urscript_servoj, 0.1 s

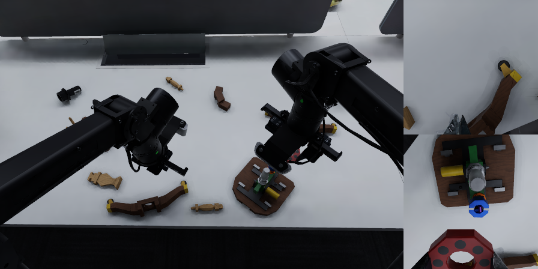R joints 24 101 97 -83 0 -111, 311 -176 163, -1 1 -100, 73 69 0, 48. L joints -33 99 81 -62 -5 0, 310 122 105, 16 -3 -99, -53 -85 -6, 0. Camera 4 4 707, 54 2 -84, -1 -100 -3
servoj([0.4216, 1.7594, 1.6912, -1.4573, 0.0045, -1.9329]) # right
rq_move(117) # right
servoj([-0.5840, 1.7323, 1.4208, -1.0748, -0.0867, 0.0081]) # left
rq_move(255) # left

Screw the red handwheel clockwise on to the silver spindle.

servoj([0.5223, 1.7470, 1.7026, -1.4812, 0.0201, -2.3066]) # right
rq_move(246) # right
servoj([-0.5846, 1.7295, 1.4146, -1.0768, -0.0931, 0.0144]) # left
